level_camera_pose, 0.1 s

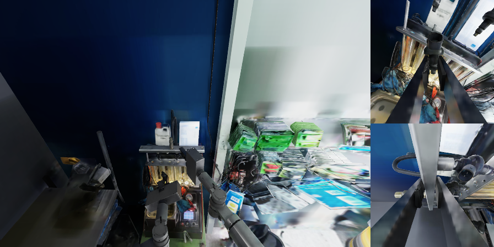R -25 589 627, -51 -1 86, 1 100 1, 17. L -116 731 565, -5 23 97, 90 -41 14, 12. Base. Camera 1031, -1 55 83, 100 1 0
R494647407449499586501600501017 L471683391495523597590459514012 B500500500

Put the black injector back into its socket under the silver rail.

R494646406449500586501600501000 L472678392492509599595472510000
